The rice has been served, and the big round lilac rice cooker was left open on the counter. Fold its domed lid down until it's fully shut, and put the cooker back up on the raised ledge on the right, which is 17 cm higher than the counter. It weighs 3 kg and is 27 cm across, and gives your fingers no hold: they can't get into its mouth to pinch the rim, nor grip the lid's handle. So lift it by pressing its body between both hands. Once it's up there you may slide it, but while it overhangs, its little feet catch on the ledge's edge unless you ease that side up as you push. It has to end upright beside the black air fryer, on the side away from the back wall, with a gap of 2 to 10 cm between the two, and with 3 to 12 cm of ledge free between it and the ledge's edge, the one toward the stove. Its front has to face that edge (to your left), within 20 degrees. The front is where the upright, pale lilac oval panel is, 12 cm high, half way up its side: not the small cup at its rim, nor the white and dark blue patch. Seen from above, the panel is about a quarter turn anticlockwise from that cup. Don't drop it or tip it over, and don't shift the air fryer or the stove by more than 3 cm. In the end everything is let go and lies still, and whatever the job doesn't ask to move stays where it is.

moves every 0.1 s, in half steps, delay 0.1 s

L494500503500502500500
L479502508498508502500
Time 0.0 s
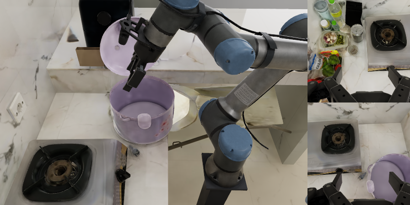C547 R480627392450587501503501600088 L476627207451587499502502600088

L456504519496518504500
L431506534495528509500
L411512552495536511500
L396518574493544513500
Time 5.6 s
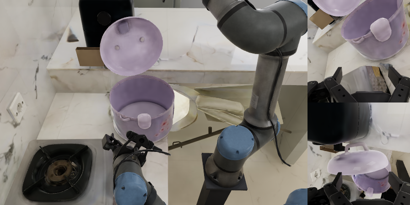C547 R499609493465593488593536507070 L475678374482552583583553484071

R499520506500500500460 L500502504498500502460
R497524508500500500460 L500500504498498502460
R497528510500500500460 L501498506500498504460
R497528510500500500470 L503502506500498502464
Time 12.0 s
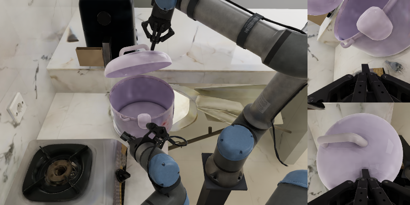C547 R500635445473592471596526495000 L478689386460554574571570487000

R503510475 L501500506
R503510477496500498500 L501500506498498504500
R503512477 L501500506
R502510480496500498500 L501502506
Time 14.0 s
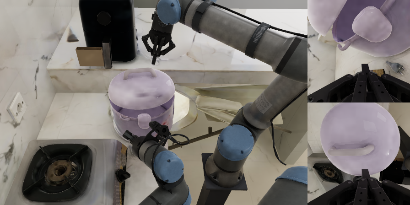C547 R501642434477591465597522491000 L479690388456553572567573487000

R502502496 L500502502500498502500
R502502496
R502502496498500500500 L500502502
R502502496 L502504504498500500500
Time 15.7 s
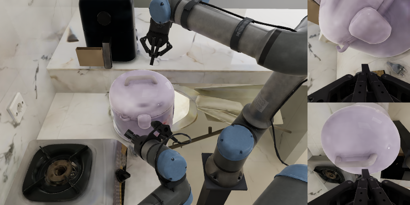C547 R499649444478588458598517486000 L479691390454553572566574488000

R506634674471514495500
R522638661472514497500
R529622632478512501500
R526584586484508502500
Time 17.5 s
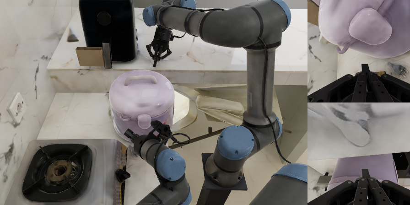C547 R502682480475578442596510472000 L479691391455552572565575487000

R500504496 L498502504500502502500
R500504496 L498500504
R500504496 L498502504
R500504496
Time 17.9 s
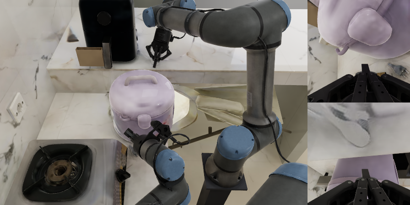C547 R502682480475578442596510472000 L479692392455552573564576486000

R500504496 L498502502500502500500
R498504496 L498500502
R498504496 L496502504
R498504496 L496502502500502502500
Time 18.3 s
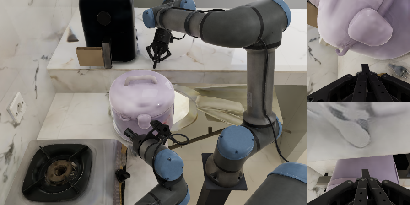C547 R502683479475578442596510472000 L478692392456551573564576486000

R500504496 L498502502
R500504496 L498500502
R500504496 L498502502
R500504496 L498502504500502500500
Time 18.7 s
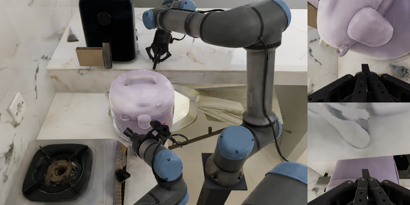C547 R502684479475578442596510472000 L478692393456551574563576485000

R498504496 L498502504
R498504496 L498502504
R498504496 L498502502500502502500
R500504496 L498502502
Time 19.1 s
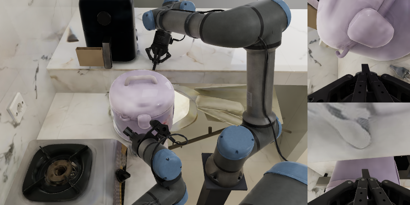C547 R502685478475578442596510472000 L478692394456551574563576485000

R500504496 L498502502
R500504496 L496502502
R500504496 L498502502
R500504496 L498502502500502500500
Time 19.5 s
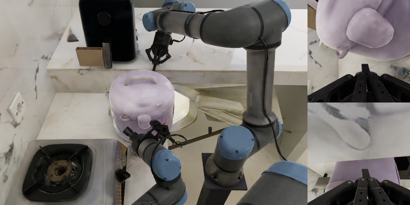C547 R502686478475578442596510472000 L478692394457550575562577484000

R498504496 L498502502
R498504496 L498502504
R498504496 L496502504500502502500
R500504496 L498502504
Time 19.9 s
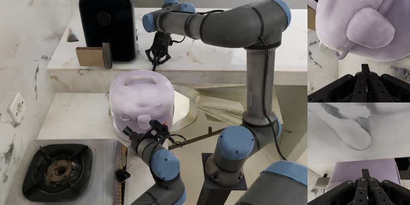C547 R502686477475578442596510472000 L477693395457550575562577484000

R500504496 L498502504
R500504496
R500504496 L498502502500502500500
R500504496
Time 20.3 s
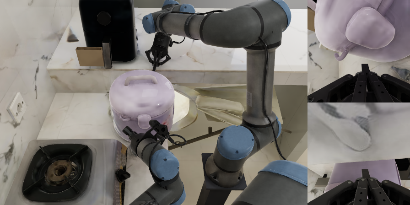C547 R502687477475578442596510472000 L477693395458550576561577483000

R500504496
R497504494 L498500500
R497504494
R498504496 L498500502
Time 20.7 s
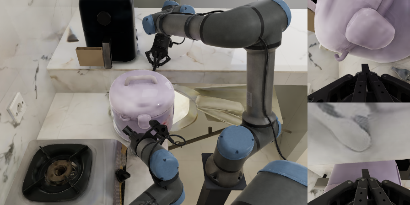C547 R501688476475578442596510472000 L477693396458550576561577483000

R500504496
R500504496
R500504496
R498504496 L502500502
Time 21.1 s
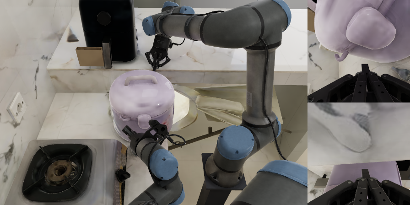C547 R501689476475578442596510472000 L477693396458550576561577483000

R498504496
R500506496
R500504496 L500500502
R500504496
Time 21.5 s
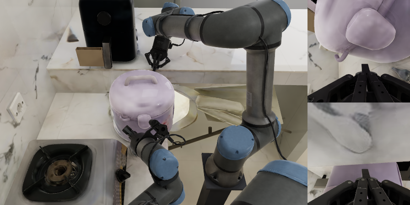C547 R501690475475578442596510472000 L477693396458550576561577483000

R498504496
R500504496 L500500502
R500504496 L500500502
R500504496 L500498502
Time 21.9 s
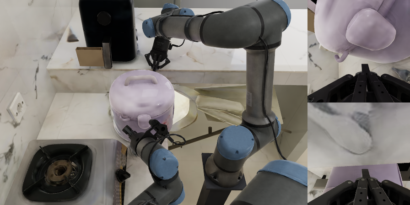C547 R501690475475578442596510472000 L477693396458550576561577483000

R498504496 L502498502
R498504496
R500504496
R500504496 L498498502
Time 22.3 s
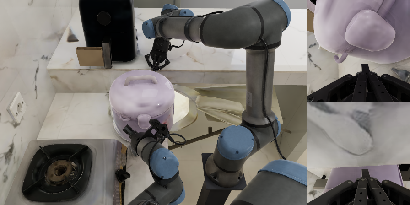C547 R501691474475578442596510472000 L477693397458550576561577483000

R500504496
R498504496 L500498502
R500504496
R500504496 L502500502
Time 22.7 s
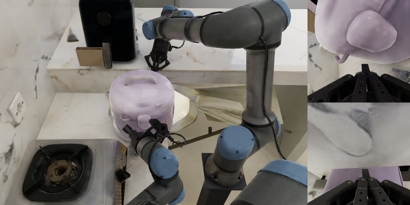C547 R501692474475578442596510472000 L477693397458550576561577483000

R500504496
R498504496 L500500502
R498504496 L500500502
R498504496 L500500504
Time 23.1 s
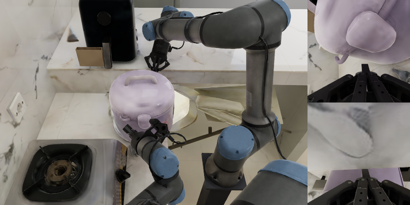C547 R501693473475578442596510472000 L478693397458550576561577483000

R500506496
R500504496 L500500504
R500504496
R498504496 L500500504
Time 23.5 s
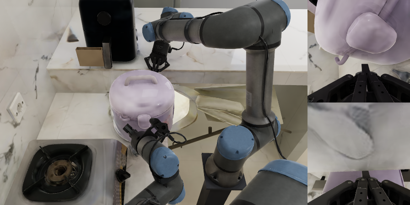C547 R500694473475578442596510472000 L478693398458550576561577483000

R498506496 L500500504
R500504496 L500500504
R500504496 L500500504
L500500504
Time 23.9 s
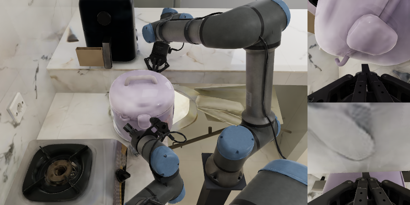C547 R500694472475578442596510472000 L478692398458550576561577483000

L503500506
hold
L500500504
L500500504
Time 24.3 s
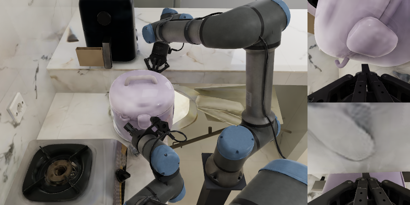C547 R500695472475578442596510472000 L478692399458550576561577483000

hold
L500500504
L500500504
hold
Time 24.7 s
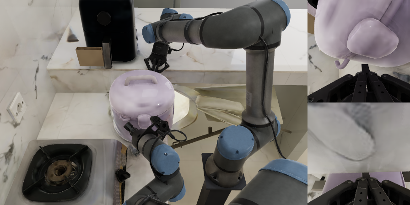C547 R500695472475578442596510472000 L478692400458550576561577483000

L502500504
L500500504
L500500504
L500500504
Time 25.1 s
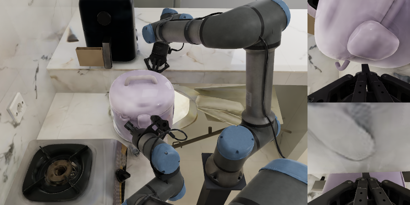C547 R500695472475578442596510472000 L478692400458550576561577483000

L500500504
hold
L500500504
L503500506
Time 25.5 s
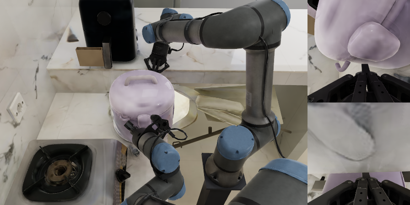C547 R500695472475578442596510472000 L478692401458550576561577483000

L502500504
L500500504
L500500504
hold
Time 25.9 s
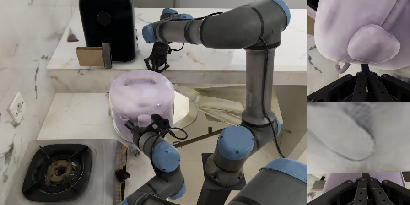C547 R500695472475578442596510472000 L479692401458550576561577483000

L500500504
L500500504
hold
L502500504
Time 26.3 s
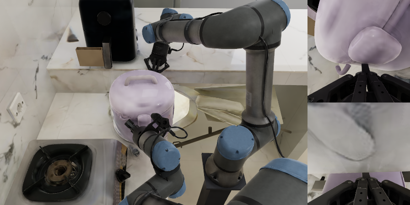C547 R500695472475578442596510472000 L479692402458550576561577483000

L500500504
L500500504
L500500504
L501500506
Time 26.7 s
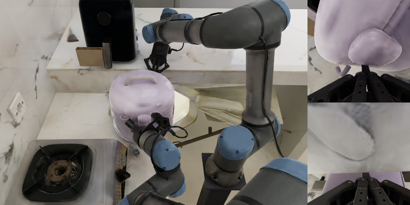C547 R500695472475578442596510472000 L479691403458550576561577483000

L500500504
L500500500
L500500500
L500500498
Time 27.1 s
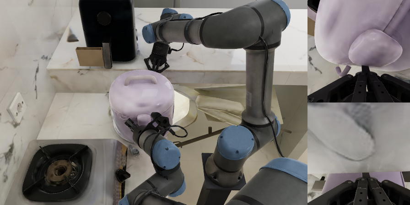C547 R500695472475578442596510472000 L479691403458550576561577483000

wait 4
R500500498
R500498496
R500498496
R498498496
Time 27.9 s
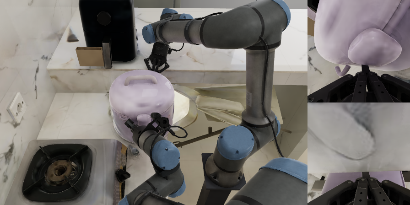C547 R500694471475578442596510472000 L479692403458550576561577483000

R498500496
R498500496
R500500496
R499498494
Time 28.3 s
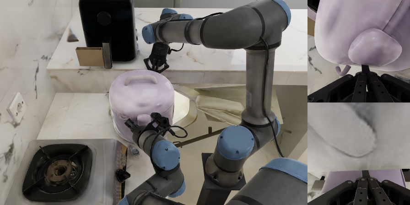C547 R500694471475578442596510472000 L479691403458550576561577483000

R499498494
R500498496
R500498498
R500498498
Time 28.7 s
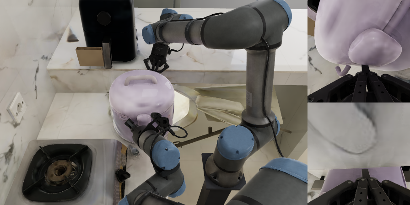C547 R500694470475578442596510472000 L479691403458550576561577483000

R500498496
R500498496
R498498496
R498498496
R500498496
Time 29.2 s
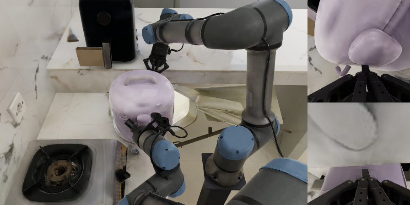C547 R499694469475578442596510472000 L479691403458550576561577483000

R500498496
R500500500
hold
R500500502
R500500504
hold
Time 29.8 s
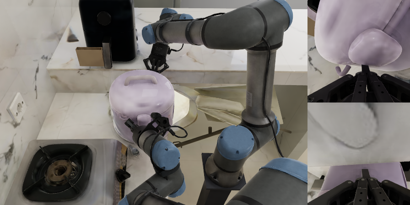C547 R499693469475578442596510473000 L479691403458550576561577483000

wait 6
L500498500
L500498502
R500500500 L502498502
R500498498 L502498502
L502496502
L502496502
L502496504
R500496498 L500496504
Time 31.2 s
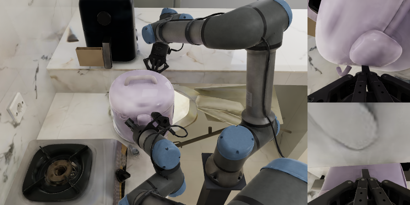C547 R499693470475578442596510472000 L479691403458550576561577483000

R498496498 L500494504
R498496498 L502494504
L502492504
L503492506
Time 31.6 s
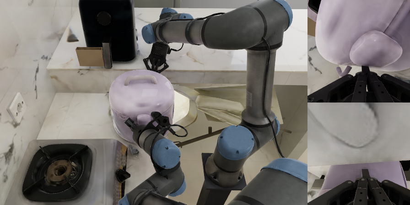C547 R499693469475577442596510472000 L479691403458550576561577483000

R498496500 L503490506
R498494500 L503490506
R498496500 L504490504
L504490504
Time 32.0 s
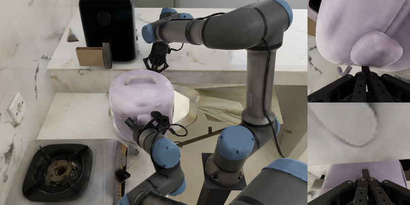C547 R499692469475578442596510472000 L479690403458551575561577482001

L504492504
L504494504
L504494504
L504494504
L504494504
L504494504
R500498498 L505494506
L505494506
L505492506
L507490505
R498498498 L507490507
R498496498 L507488507
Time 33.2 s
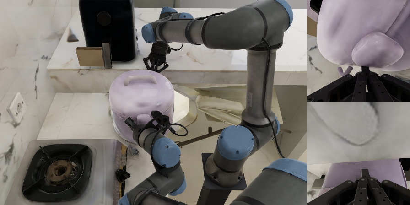C547 R499692469475578442596510472000 L479690403458551575561577483001

L507490507
L507490507
L505490507
L505490507
L505490507
L505490507
L505490507
L505490507
R500496496 L507488507
R498494496 L507486507
R498492496 L507482507
R497490494 L507478509
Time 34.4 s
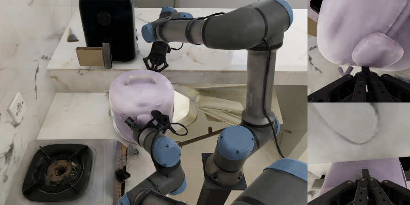C547 R499692469475578442596510472000 L479690403458551575561577482001

R499490494 L507478509
R499492494500502500500 L505480509
R501494494 L505484511502506502500
R503496494498506500500 L503484512502508502500
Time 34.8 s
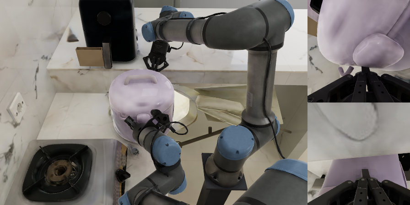C547 R499691469475578443595510472000 L479689403458551575561577482001

R505498493498506500500 L501484512504510502500
R507496491498508502500 L501484512504510502500
R507496491498508502500 L497484512504510502500
R509494491498510500500 L498488514502512500500
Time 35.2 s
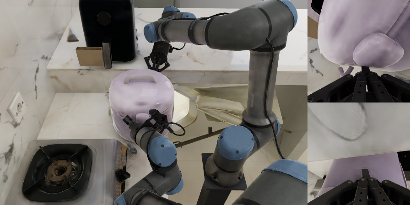C547 R501690469472578444594511468000 L477688403461550577560577480001

R509496491498512500500 L498490514502514500500
R513494490498512500500 L496490517502516500500
R513494488498514502500 L494490517502516502500
R513494488498516502500 L494490517502516500500
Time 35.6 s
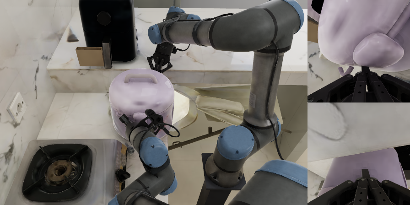C547 R503690468468578446591510461000 L475687405467551580559577475001

R513494486498516502500 L494490517502518500500
R515496486498516502500 L496490519502518500500
R513496486498514502500 L494492519502518502500
R513496486498516502500 L496494519502518500500
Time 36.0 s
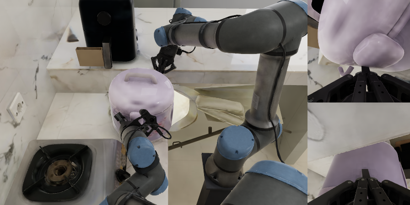C547 R506690466462578450587511452000 L472687406474551582556577470001

R511496487496514502500 L496494519504518500500
R513496486496516502500 L498492520504518500500
R513496486496514502500 L498492520502518502500
R512496485498516502500 L498492520502520500500
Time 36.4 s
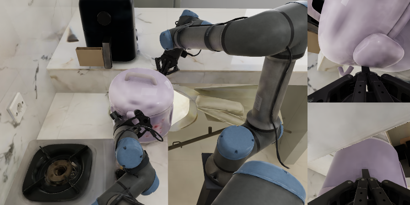C547 R509690465457577453582511444000 L469687408482551584553577465001

R510496485498516502500 L498494520502520500500
R510496485498516504500 L498494520502518500500
R508494485498514504500 L500494520502518500500
R510496485498514504500 L500494520502518500500
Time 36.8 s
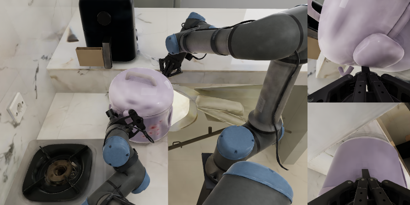C547 R512690463452577457576512436000 L466687410491551586549577460001

R508496485498516502500 L501494522502520500500
R510496485498516502500 L501492522502518500500
R508494483498514502500 L501492522502518500500
R508494483498514504500 L502492522504518500500
